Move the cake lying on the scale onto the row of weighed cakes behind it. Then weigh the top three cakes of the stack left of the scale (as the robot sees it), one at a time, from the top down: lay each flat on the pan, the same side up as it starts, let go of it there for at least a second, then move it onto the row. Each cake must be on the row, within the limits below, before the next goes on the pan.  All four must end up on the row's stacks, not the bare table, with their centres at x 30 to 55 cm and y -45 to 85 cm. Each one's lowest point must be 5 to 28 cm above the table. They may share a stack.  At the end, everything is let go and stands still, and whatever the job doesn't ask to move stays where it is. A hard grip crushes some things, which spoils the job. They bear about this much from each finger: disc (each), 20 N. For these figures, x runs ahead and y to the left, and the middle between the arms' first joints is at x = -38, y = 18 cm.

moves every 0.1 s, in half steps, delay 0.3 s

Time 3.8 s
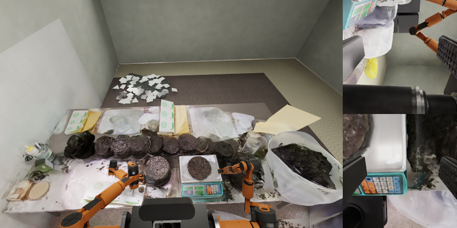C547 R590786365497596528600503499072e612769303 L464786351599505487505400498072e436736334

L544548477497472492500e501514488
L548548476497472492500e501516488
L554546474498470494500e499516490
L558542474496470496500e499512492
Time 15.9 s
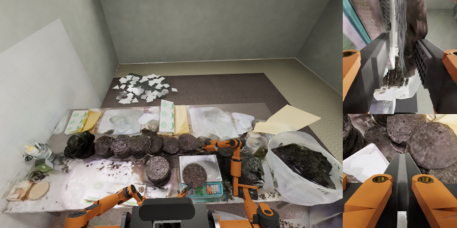C547 R548773415449577538560500580000e597759325 L530806354571501571501400500024e425753327

R493480510 L500474502
R498488506 L500486500
R500496502 L500496502
hold
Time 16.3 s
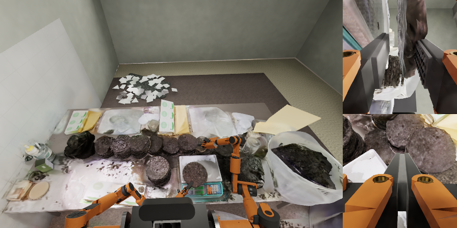C547 R547768417449577538560500580000e596757328 L530801353571501571500400501024e423752329

hold
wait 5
L491496513502502500500e491492511
L462486555506506498500e465468539
L424468604510510497500e430436571
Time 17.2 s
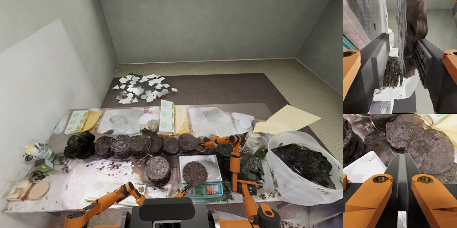C547 R547767417449577538560500580000e595756329 L530800354570501571500400501024e422750330

L391442644512512499500e403400589
L367414666514514501500e387368592
L352390671514512501500e382348579
L354374655512508503500e385342555
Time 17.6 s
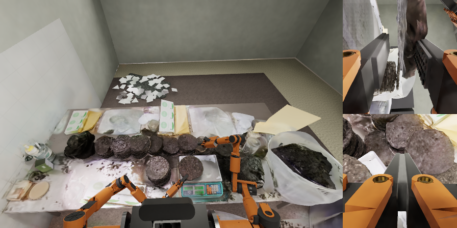C547 R547767417449577538560500580000e595756329 L515793373575496566498400495024e409736342

L366374628508504505500e397352532
L392390594506502502500e421380512
L434430553e454428502
L475474518e482472501
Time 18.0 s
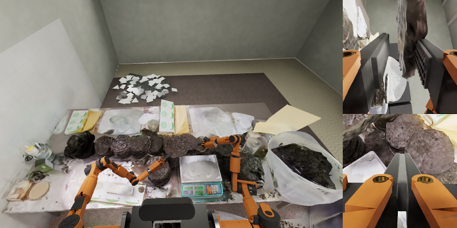C547 R547767417449577538560500580000e595756329 L485768406580492560498401489024e387709354

L496496502
hold
hold
hold
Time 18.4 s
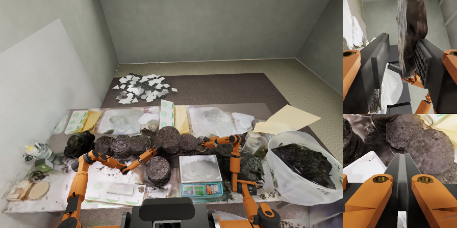C547 R547767417449577538560500580000e595756329 L476759413580491560499401487024e379697356

L489516515498494500500e500514498
L456560549494480500500e503550492
L411616581490462497500e505596482
L371658590486448495500e506630468
L336680574486442497500e506644452
L318680544488442499500e507640438
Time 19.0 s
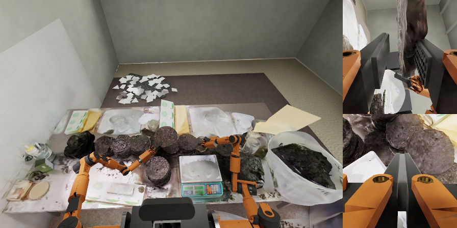C547 R547767417449577538560500580000e595756329 L466772424569493572500400490024e379708353

L321660510490446499500e507626434
L350622488494456500500e507598440
L409572483498474500500e505560460
L469528490498492500500e503522484
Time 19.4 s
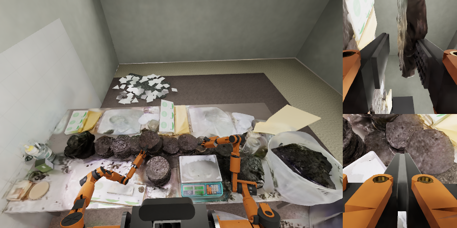C547 R547767417449577538560500580000e595756329 L428809434533500595501400499024e380733343

L496504498
hold
hold
hold
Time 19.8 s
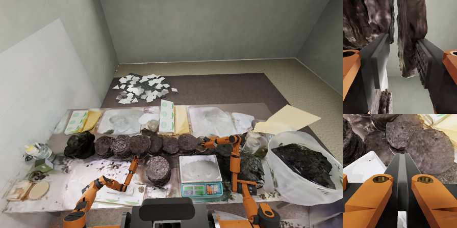C547 R547767417449577538560500580000e595756329 L416818432522501598500400501024e381743337

L500500502500500500529
L500500500500500500529
L500500500500500500519
hold
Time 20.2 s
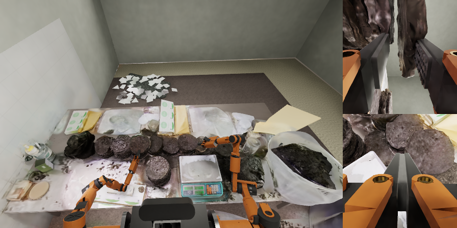C547 R547767417449577538560500580000e595756329 L416818432522501598500400501033e381743337

hold
hold
hold
hold
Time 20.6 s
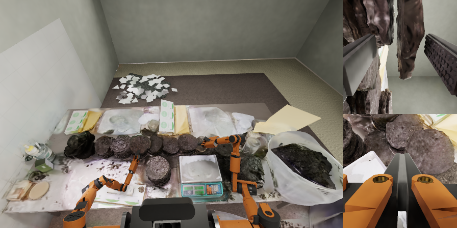C547 R547767417449577538560500580000e595756329 L416818432522501598500400501051e380743337

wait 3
L507500485502504502500e494500498
L523498440501516508500e472492498
L535490388503530512500e448480498
L531476356505536510500e432476495
L526458348506534506500e430472493
L516450369504526500500e442472494
L506460418502514498500e464482495
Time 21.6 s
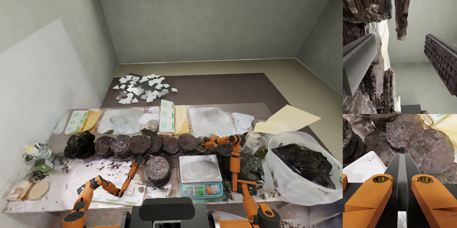C547 R547767417449577538560500580000e595756329 L424815410541500591507400497051e373740336

L500484470e486494497
L498498496
hold
hold
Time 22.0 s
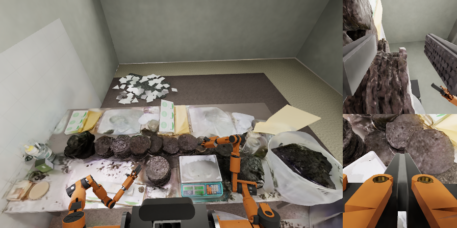C547 R547767417449577538560500580000e595756329 L425808391552499586507400495051e363736335

hold
L511498457498508498500e490500495
L535480360492524495500e467496483
L544450301487530491500e452490478
L526444346489522489500e461490481
L507472440496508494500e483496491
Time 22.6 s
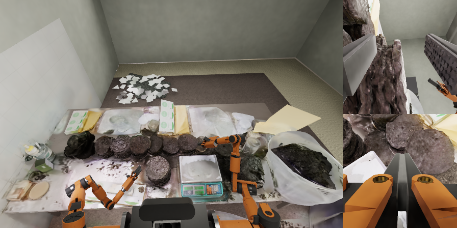C547 R547767417449577538560500580000e595756329 L430805378559500581505400496051e361735334

L501496492
hold
hold
hold
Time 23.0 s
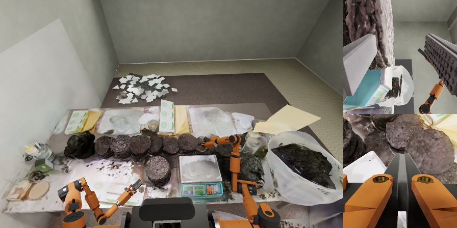C547 R547767417449577538560500580000e595756329 L433798358566501575500400500051e355734331

R482512503e490506495
R435542509498504502500e461514489
R379576511496506502500e427524478
R331602501494504500500e400526470
R304606487496504500500e387524461
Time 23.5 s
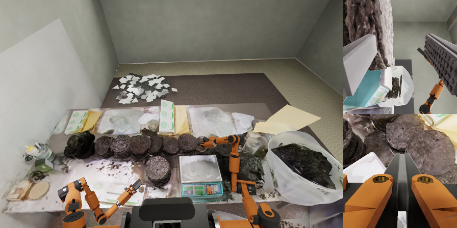C547 R541770419449576539561500579000e590758328 L433799358566501575500400500051e355734331

R298594472502502500500e387520453
R311574459504498498500e397512452
R345550458506496498500e417504459
R404526470e450502472
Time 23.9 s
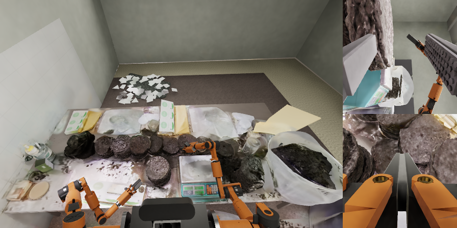C547 R501792417451577540564501577000e571762321 L433799358566501575500400500051e355734331

R465510487e483500491
R494502498
hold
hold
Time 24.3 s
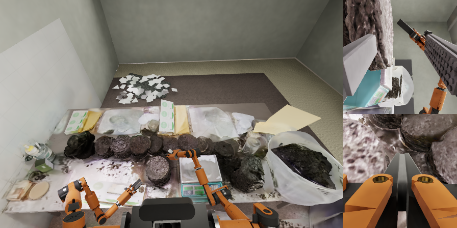C547 R479800411450577541562499578000e557763315 L433799358566501575500400500051e355734331

hold
R500510500
R500518500
R498520498
R498522498
R493512491e518506501
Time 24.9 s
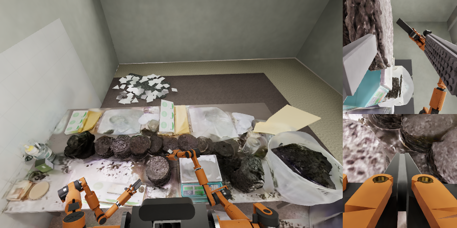C547 R479801411450576541563499578000e557763314 L433799358566501575500400500051e355734331

R487502485e518506503
R487500485
R487500483
R487500483
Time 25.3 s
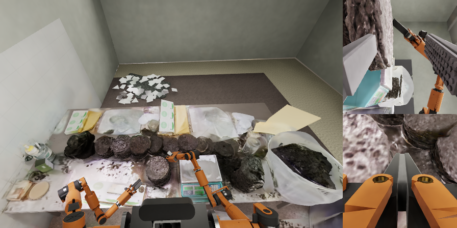C547 R477805408450577540562500578000e559765313 L433799358566501575500400500051e355734331

R485500483
R485498483e510504501
R485500481e514504503
R487500483
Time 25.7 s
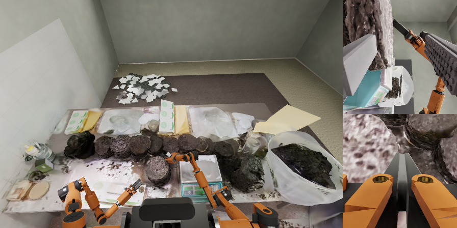C547 R475804406450577541563499578000e559765312 L433799358566501575500400500051e355734331

R489498485
R493500491
R491500491
R489500487e512502505
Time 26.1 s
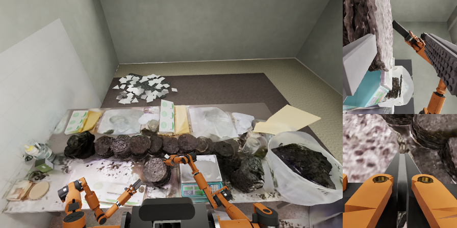C547 R472804402450577541563499578000e560766312 L433799358566501575500400500051e355734331

R491500489e515502509
hold
hold
R502488502
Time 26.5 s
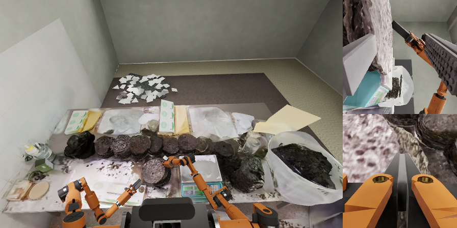C547 R470805399450577540562500578000e560766311 L433799358566501575500400500051e355734331

R504478504
R504476504
R504476506
R504476506e514492521
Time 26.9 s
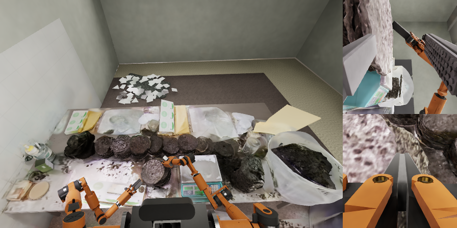C547 R470804399450577540562499578000e561766312 L433799358566501575500400500051e355734331

R504476504e516492523
R504486504
hold
hold
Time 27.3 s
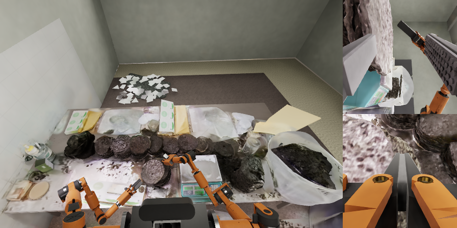C547 R471798400450577540563500578000e562765315 L433799358566501575500400500051e355734331

hold
L500504500500504500500e502498502
L502516500502518498500e506496506
L500530502502530498500e511496511
L496536504502536500500e515494513
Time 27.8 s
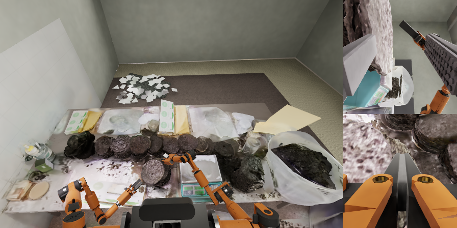C547 R471797401450577540562500578000e562764317 L433799358567500574500400500051e355734332

L494534506500534502500e513494511
L496524506500522504500e509496509
L498510502500508502500e504498504
hold
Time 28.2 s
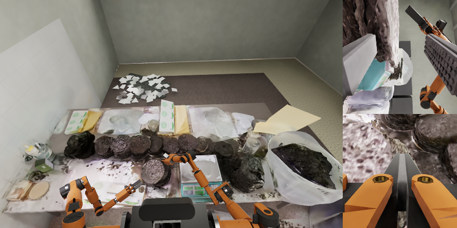C547 R471797401450577540562500578000e562764317 L432806359583499556499400500051e357733333

hold
hold
hold
R504490500 L510502505500500500495
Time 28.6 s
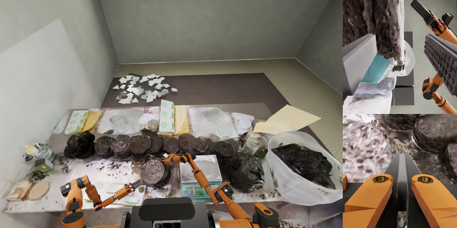C547 R471797401450577540562500578000e563764317 L432807359585500553500400500051e359733334

R510482503 L517506511500500500495
R510480503 L519506512500500500493
R510480503 L519506512500500500493
R510478505 L521504514500500500494
R510478505e517492517 L521502512
R512480503e519492517 L519500512500500500493
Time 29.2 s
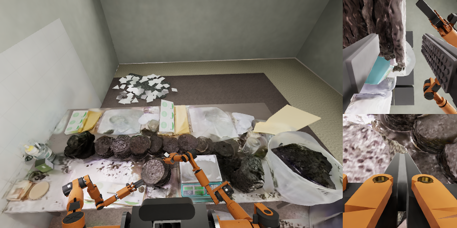C547 R473793401450577540562500578000e564763318 L436808361585500552500400500042e361734335

R514480503 L519500512500500500495
R510480503 L521500514500500500493
R510478505 L521500514500500500493
R512478505 L512498507500500500495
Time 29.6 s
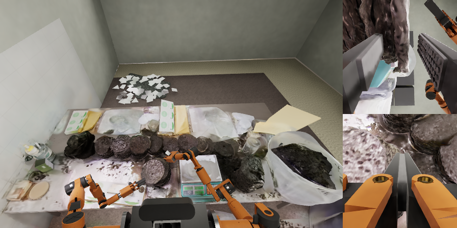C547 R475789401450577540562500578000e566762321 L440809364585501552500400500034e363734336

R510478503 L502496500500500500493
R510480503 L500496500500500500493
R512480503 L500496502500500500493
R512478505e515492515 L500494500500500500493
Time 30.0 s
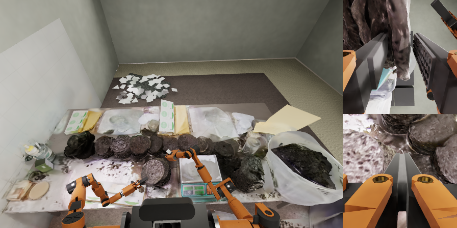C547 R478784402450577540562500578000e567760323 L443808365585500552500400500026e365733337

R510478505e515490517 L500494500500500500493
R510480505 L500496502500500500493
R510480503 L500496500500500500494
R510478503
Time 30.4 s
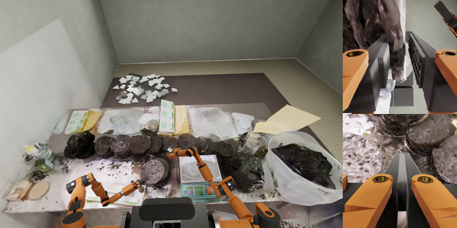C547 R480780403450577540563500578000e568759326 L443807366585500552500400501014e365733338

R512478503
R508488503
R506490502
R506486502
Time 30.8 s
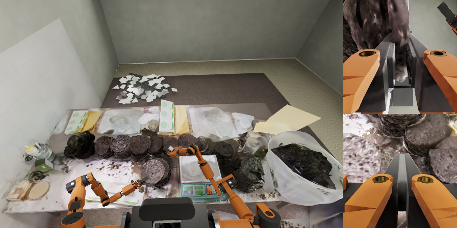C547 R482775404450577540562500578000e569757328 L443807366585500552499400501008e364732338

R506486502
R508484503 L500490500
R510480503 L500478500
R510480503 L500474502
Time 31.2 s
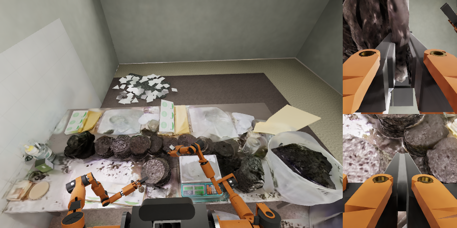C547 R483773404450577540562499578000e570756330 L443807366585500552500400501008e364731338

R510480503 L500474502
R512478505 L500474500
R512478505 L500474500
R506488502 L500486502
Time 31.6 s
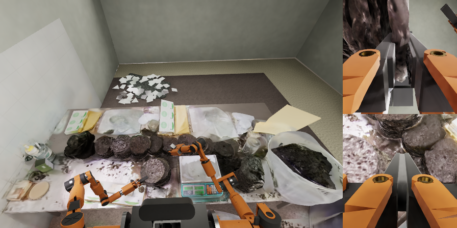C547 R486769405450577540562500578000e571754331 L443802366585500552500400501008e363728340

Re492504495 L500496502
Re492504493
hold
hold
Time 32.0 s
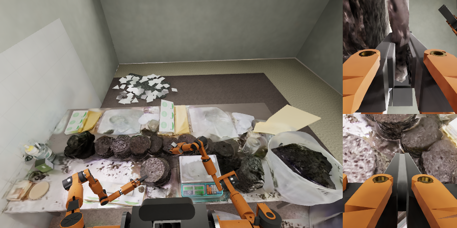C547 R488765406451577541563499578000e571753333 L444799366585500552500400501008e362725341

hold
L530502496502500498500e518510503
L612504485506502494500e563538509
L695498467509504489500e614564509
L731484450507504485500e640572501
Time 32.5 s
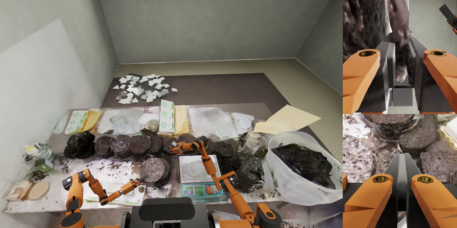C547 R488765406450577541563499578000e571753333 L445799366585500553500400500008e367728341

L711474444503502484500e631560490
L640476457501502488500e587538489
L556488480e535514495
L508498497
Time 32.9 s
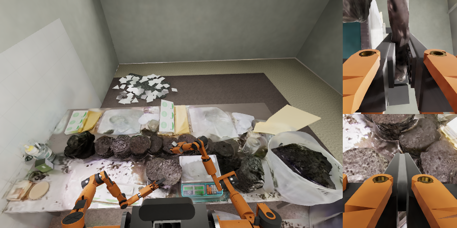C547 R488765406450577541563499578000e570753333 L490796356586489550490401494008e385737342

hold
hold
hold
L526512502500496502500e517514491
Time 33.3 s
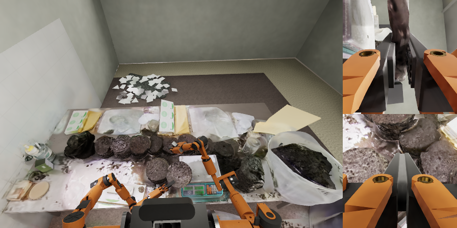C547 R488765406450577541563499578000e570753333 L497795354586487549488401494008e397744339

L590538503502488506500e561546469
L652560500497478510500e605574438
L673564495489472511500e625578417
L649554493483474511500e615560417
L595534493485482507500e577534440
L537512495494492502500e532514472
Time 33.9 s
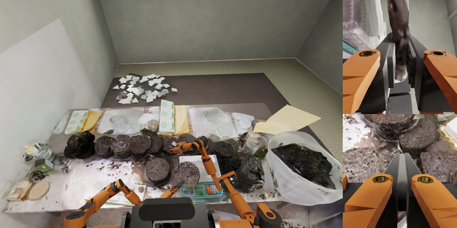C547 R488765406450577541563499578000e570753333 L523806356578495562498400494008e410752330

L506502498
hold
hold
hold
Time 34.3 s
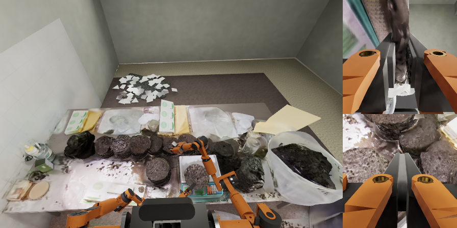C547 R488765406450577541563499578000e570753333 L536811354573501568500400501008e423759321

L500500500500500500529
L500500500500500500529
L500500500500500500520
hold
hold
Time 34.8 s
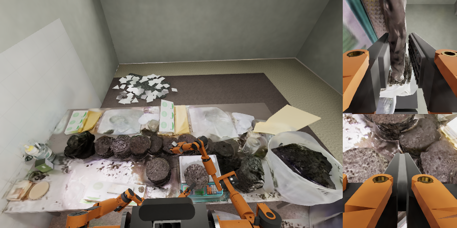C547 R488765406450577541563499578000e570753333 L536811354573501568500400501033e423759321

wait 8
L500500500500500500495
L500500500500500500495
L500500500500500500493
L500502500500500500493
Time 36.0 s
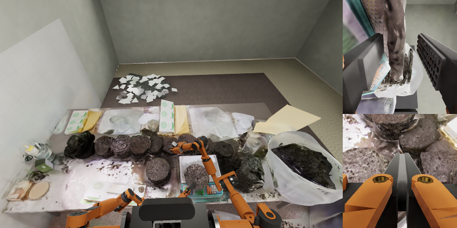C547 R488765406450577541563499578000e570753333 L536811354573501568500400501035e423759321

L500500500500500500493
L500500500500500500493
L500500500500500500493
L500500500500500500493
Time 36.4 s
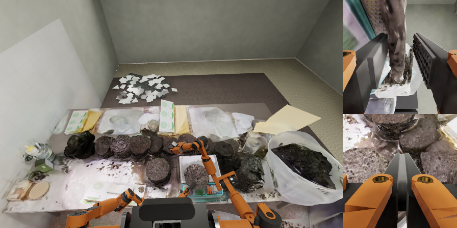C547 R488765406450577541563499578000e570753333 L536811354573501569501400500024e423759321

L500500500500500500493
L500500500500500500493
L500500500500500500494
hold
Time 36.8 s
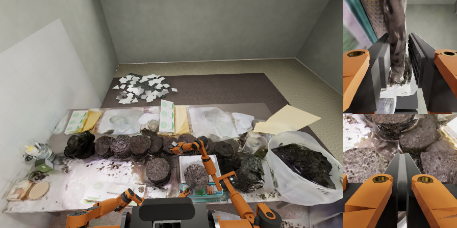C547 R488765406450577541563499578000e570753333 L536811354573501569501400500014e423759321

hold
hold
hold
L500490500
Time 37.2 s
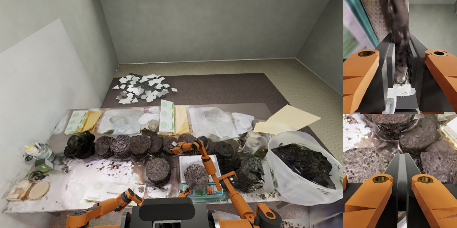C547 R488765406450577541563499578000e570753333 L536811354573501569501400500009e423758322

L500478500
L500474500
L500474502
L500474502
L498476502
L500486500e488502503
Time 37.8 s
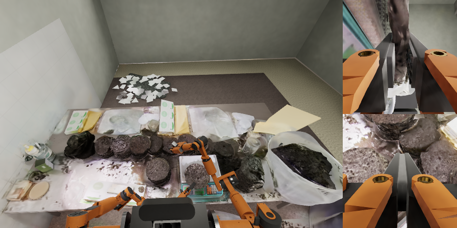C547 R488765406450577541563499578000e570753333 L536806354573501568501400500009e421757324

Le490506497
hold
hold
hold
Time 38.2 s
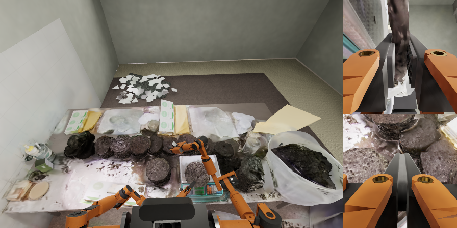C547 R488765406450577541563499578000e570753333 L536802355573500569500400500009e420756326

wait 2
L491498515500496500500e496498504
L464490555498484498500e487492513
L426480605496470498500e476484524
L388470646496456498500e465474535
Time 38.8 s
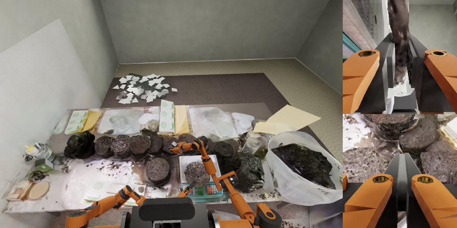C547 R488765406450577541563499578000e570753333 L536802355572501569501400500009e419756326

L350460673496446500500e459466543
L318450678496438500500e450458548
L288440674496430500500e448452548
L270432653496428500500e446444548
